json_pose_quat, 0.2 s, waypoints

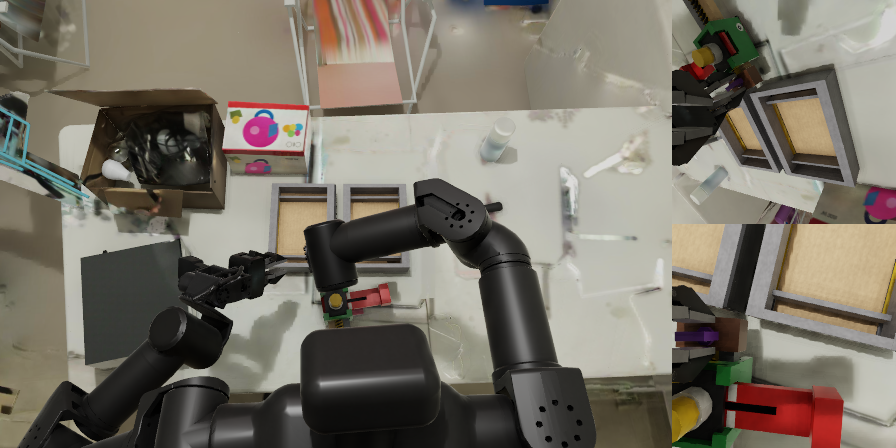R 336 43 89, -2 1 -100, -98 -21 1, 22. L 327 152 225, 38 -54 -75, 86 -11 51, 19. Camera 36 23 1308, 33 0 -94, -3 -100 -1
{"right": {"position": [0.336, 0.043, 0.089], "rotation": [0.000, 0.777, -0.629, -0.010], "gripper": 0.022}, "left": {"position": [0.327, 0.152, 0.225], "rotation": [0.351, 0.744, 0.569, -0.013], "gripper": 0.019}}

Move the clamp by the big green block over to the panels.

{"right": {"position": [0.325, 0.043, 0.127], "rotation": [0.000, 0.778, -0.629, -0.011]}, "left": {"rotation": [0.348, 0.746, 0.568, -0.012], "gripper": 0.020}}
